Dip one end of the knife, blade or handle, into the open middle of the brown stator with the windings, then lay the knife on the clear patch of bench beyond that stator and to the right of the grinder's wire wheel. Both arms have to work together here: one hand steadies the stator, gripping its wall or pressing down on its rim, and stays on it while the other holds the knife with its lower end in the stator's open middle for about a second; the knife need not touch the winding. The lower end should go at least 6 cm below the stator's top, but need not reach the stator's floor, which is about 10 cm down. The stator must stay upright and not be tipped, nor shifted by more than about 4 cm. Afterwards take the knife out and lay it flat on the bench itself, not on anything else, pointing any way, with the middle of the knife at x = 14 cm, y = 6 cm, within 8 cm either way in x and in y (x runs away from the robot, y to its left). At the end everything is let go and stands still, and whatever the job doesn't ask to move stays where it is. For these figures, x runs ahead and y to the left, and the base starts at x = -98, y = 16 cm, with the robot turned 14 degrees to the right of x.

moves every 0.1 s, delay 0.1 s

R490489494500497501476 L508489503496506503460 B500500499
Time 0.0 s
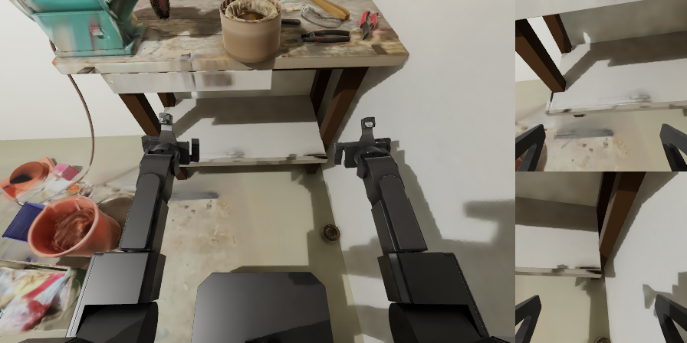C560 R576630351510553584598482500099e582606233 L440627352490552585599513503099e434606234

R479476490500493502476 L516478507491512506460
R472465486502490503486 L519462514493515508461
R471463486503490502500 L516451520496514508482
R474463485503491502500 L519455517495514507500
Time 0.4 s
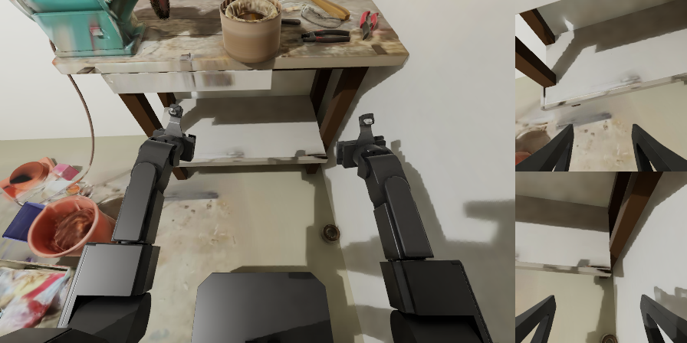C560 R569623347502555584599485508074e582606231 L446623352499565576597519485048e430604240

R473464485503490503500 L521461514493515507500
R473464485503490502500 L519462515493514507500
R474465485502491501500 L517461516494514507500
R472465485502490502500 L518462515494514507500
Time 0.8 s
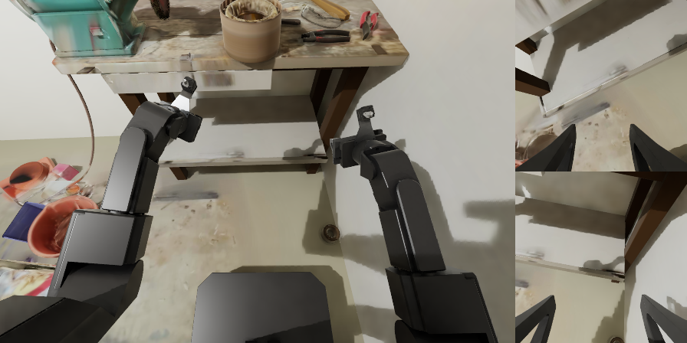C560 R559611341490554583597488519074e583606228 L455610356508575565590523462046e426598254

R471464484503490503500 L517465513493514508500
R473465484503490502500 L517466514492514508500
R472466483502490502500 L516469514491514508500
R472466484502490502500 L515471514490513507500e490462545
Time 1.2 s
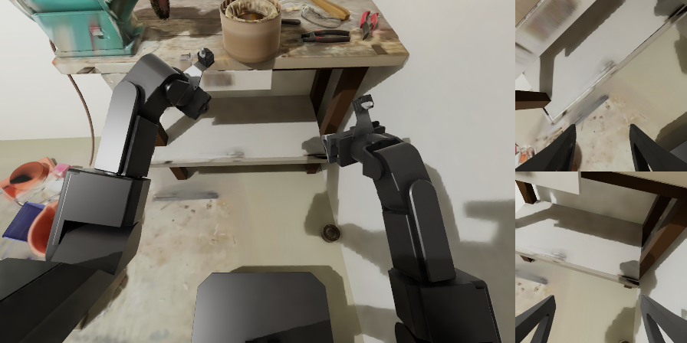C560 R550601336480554582595491530074e583606228 L463598358513582555578526443046e424591267

R472463485503490503500 L516472514490512507500e467437549
R472462486503491503500 L511473514490513510500
R471459487504491503500 L502473515491513514500
R469459487504490503500 L508473515490512511500e488416543
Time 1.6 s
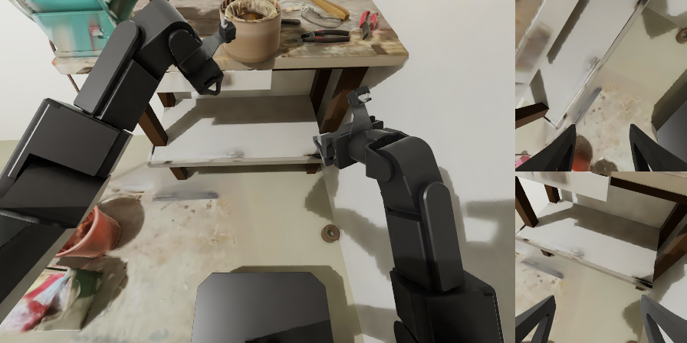C560 R541592329469555577591494540074e583606229 L472586361518591538561521423046e415570286

R468460486504489504500 L511475514490512511500e501418539
R469460486504490504500 L508473515491511511500
R471461486504491503500 L507473516491510510500
R468460484504490504500e495497528 L511474516491511510500
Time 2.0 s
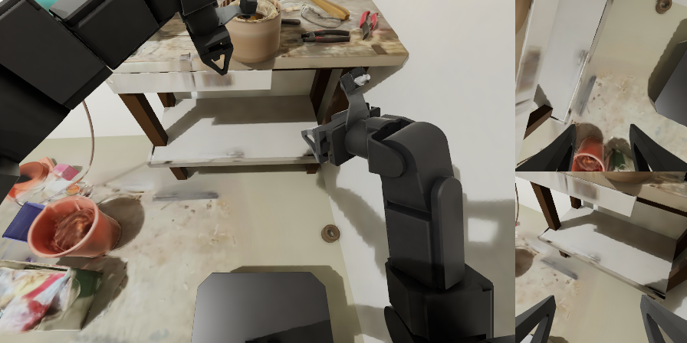C560 R529579323457554573585497552074e580605237 L479573364513597519539512409046e416536303

R469460485504490504500e498494531 L515472516491512510500e544425523
R470461484504489503500 L513470517491510510500e554425517
R472463484503490503500 L507470520492509511500
R480474489503493503500e496494523 L500481518497503508500
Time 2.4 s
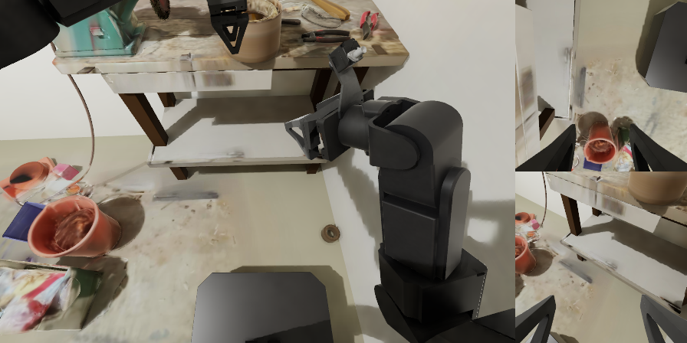C560 R520568318448552568579500561074e578604246 L487564365507600502518501402046e430512310

R489484495504496503500e503496512 L493494516502496506500
R498496497502498499500 L489501507501495501500
R500497498 L490502504500496500500
R498496498 L491502503
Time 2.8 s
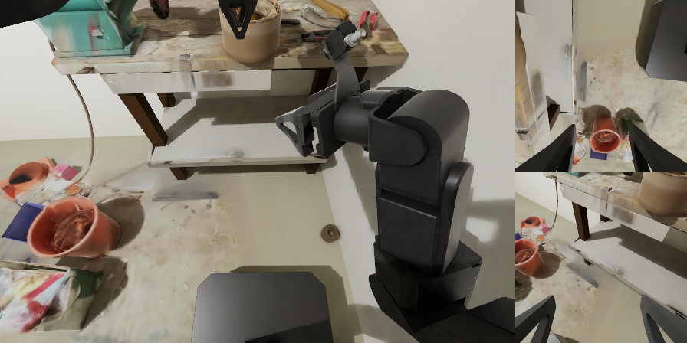C560 R515563316443550566576501565074e576603251 L491558369501600499513499401046e442502312

R499495499 L493502503
R499496499 L495502502
R500498500 L496501502
L497501501
